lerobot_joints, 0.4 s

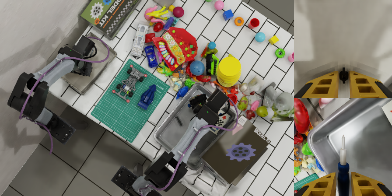R joints -3 115 88 -50 -11 31, 435 -222 81, 25 18 -95, -51 -81 -28, 15. L joints 6 98 51 -43 0 -15, 266 259 15, 0 0 -100, 36 -93 0, 9. Camera 213 -105 1422, 8 5 -100, 60 -80 1
{"right_j1.pos": -3.2, "right_j2.pos": 114.8, "right_j3.pos": 88.4, "right_j4.pos": -49.5, "right_j5.pos": -11.1, "right_j6.pos": 31.2, "right_grip.pos": 16, "left_j1.pos": 6.4, "left_j2.pos": 97.8, "left_j3.pos": 51.3, "left_j4.pos": -43.4, "left_j5.pos": -0.1, "left_j6.pos": -15.0, "left_grip.pos": 10}

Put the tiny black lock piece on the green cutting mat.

{"right_j1.pos": 4.0, "right_j2.pos": 105.9, "right_j3.pos": 84.6, "right_j4.pos": -56.6, "right_j5.pos": -9.4, "right_j6.pos": 32.0, "right_grip.pos": 0, "left_j1.pos": 6.4, "left_j2.pos": 97.8, "left_j3.pos": 51.3, "left_j4.pos": -43.4, "left_j5.pos": -0.1, "left_j6.pos": -15.0, "left_grip.pos": 0}
